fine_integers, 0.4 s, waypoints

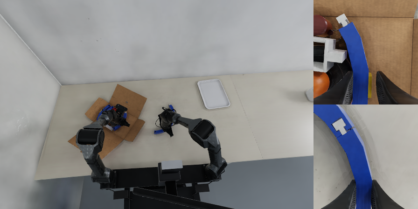R 282 -56 33, 0 1 -100, -91 -42 0, 18. L 357 235 39, 23 -15 -96, -56 -83 -1, 28. Camera -99 27 1070, 49 -3 -87, -7 -100 0
28194,-5574,3335,-26411,16948,76,1798,35660,23525,3922,29092,-8831,4067,2821

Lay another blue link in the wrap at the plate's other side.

28197,-5565,3334,-26395,16971,76,12,35249,23649,9077,29120,-8695,3840,2690
